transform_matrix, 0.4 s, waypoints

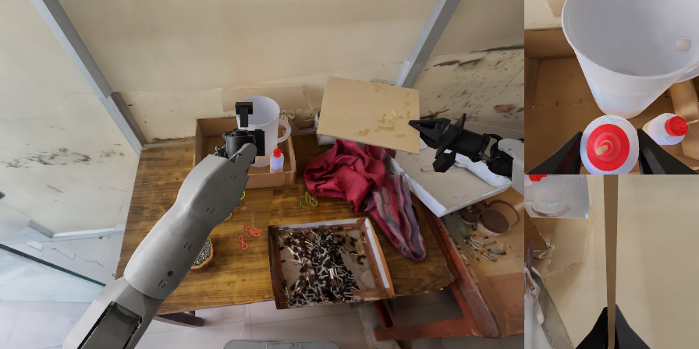R 634 -313 301, 50 87 0, 0 0 100, 4. L 660 114 212, 72 -1 -70, 0 -100 1, 42. Base. Head 0 57. Camera 161 60 783, 55 2 -83, 1 -100 -2
right matrix: -0.866 -0.001 0.501 0.634 0.501 -0.002 0.866 -0.313 0.000 1.000 0.002 0.301; gripper: 0.004
left matrix: 0.697 0.002 0.717 0.660 0.012 -1.000 -0.009 0.114 0.717 0.015 -0.697 0.212; gripper: 0.042
base: 0.000 0.000 0.000
head: 0.000 0.993

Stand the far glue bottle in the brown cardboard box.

right matrix: -0.865 -0.002 0.501 0.634 0.501 -0.001 0.865 -0.312 -0.001 1.000 0.002 0.301; gripper: 0.000
left matrix: 0.706 0.007 0.708 0.668 0.017 -1.000 -0.006 0.110 0.708 0.016 -0.706 0.156; gripper: 0.031
